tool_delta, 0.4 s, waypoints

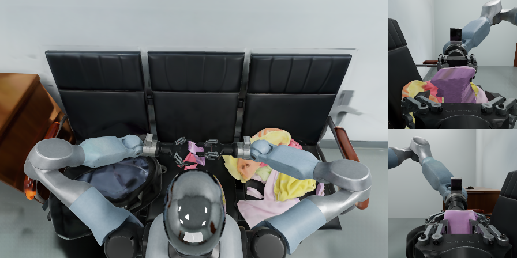R -8 877 504, -100 0 3, 3 0 100, 38. L 11 913 503, 98 17 -3, -3 0 -100, 103. Camera 1231, -1 82 57, 100 1 0

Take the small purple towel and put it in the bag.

R500500500500500500462 L501501500499500500449
